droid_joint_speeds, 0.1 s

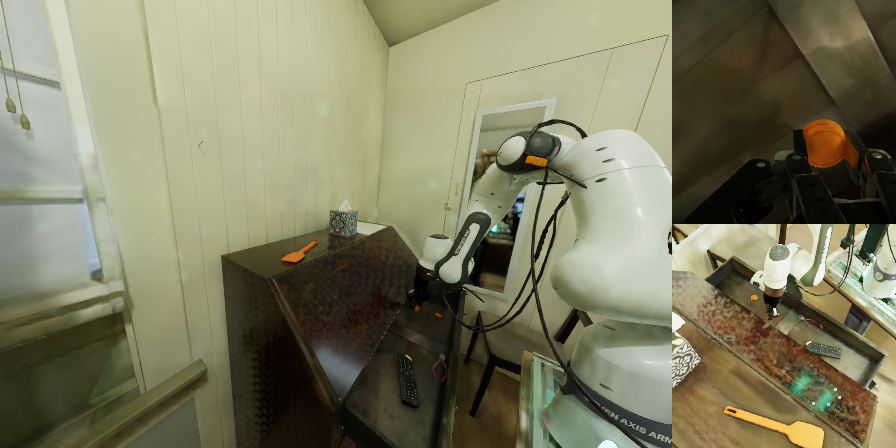R joints -52 30 16 -138 -42 175 27, 448 -232 126, 16 -3 -99, 41 91 4, 31. Camera 159 568 642, 70 -68 -19, -69 -72 4

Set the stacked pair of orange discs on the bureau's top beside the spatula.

[-0.52, -0.48, 0.94, -0.09, 0.81, -0.44, -0.56, 1.00]
